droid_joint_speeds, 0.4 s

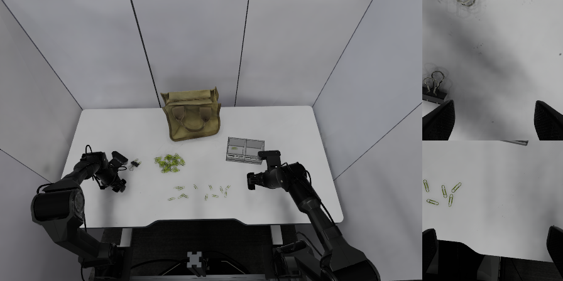R joints 15 65 -49 2 59 10, 233 -232 209, 31 13 -94, 10 -99 -10, 99. L joints 7 97 -50 1 46 41, 276 340 69, 0 1 -100, -56 -83 -1, 69. Camera -92 -46 1030, 51 0 -86, -1 -100 0

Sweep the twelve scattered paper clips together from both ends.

[0.19, 1.13, -0.41, -0.15, -0.07, 0.25, 0.00, -1.10, -0.19, 0.11, 0.11, 0.15, -2.18, 0.04]
